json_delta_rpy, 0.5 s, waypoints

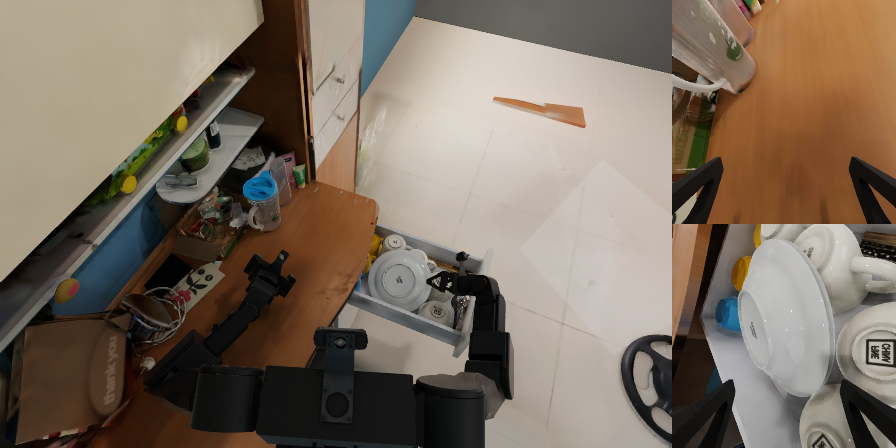R 489 -304 -34, 29 74 -61, 25 -68 -69, 82. L 442 224 97, 78 -1 -63, -33 -86 -39, 99. Camera -141 -5 1199, 57 4 -82, 7 -100 0

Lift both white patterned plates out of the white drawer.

{"right": {"position": {"x": 1.3, "y": -1.5, "z": -12.3}, "rotation": {"roll": -0.3, "pitch": 0.2, "yaw": -0.5}}}
